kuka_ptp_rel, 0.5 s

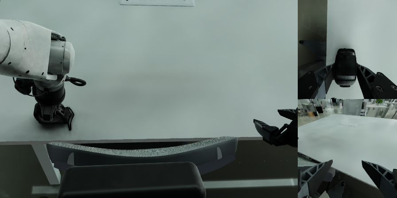R joints -109 -69 137 -114 -7 39 74, 352 -396 143, 73 33 -60, 39 -92 -2, 80. L joints 157 78 -108 -83 111 -25 36, 436 203 49, -1 17 -98, 100 -1 -1, 42. Camera -7 12 856, 51 -10 -85, -6 -99 8

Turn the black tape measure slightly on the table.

L: PTP_REL {A1 -0.27, A2 -0.23, A3 -0.09, A4 -0.75, A5 0.06, A6 -0.17, A7 -0.77}
L: GRIP(79.6)
